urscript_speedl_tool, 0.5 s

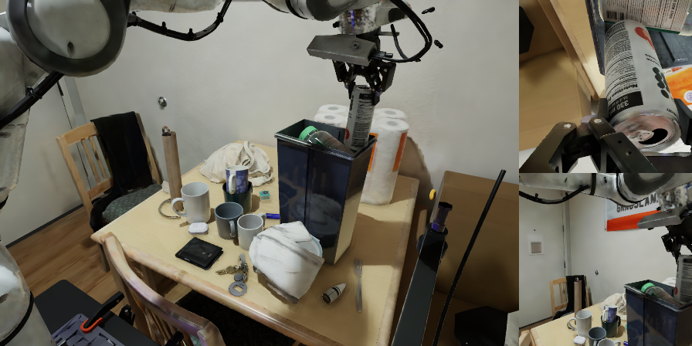R 245 205 726, 26 93 26, -67 -2 74, 57. Camera 664, 0 49 87, 100 0 0

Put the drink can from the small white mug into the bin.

speedl(in_tool([0.008, -0.004, 0.031, 0.00, 0.02, 0.00]), a=5)
rq_move(87)
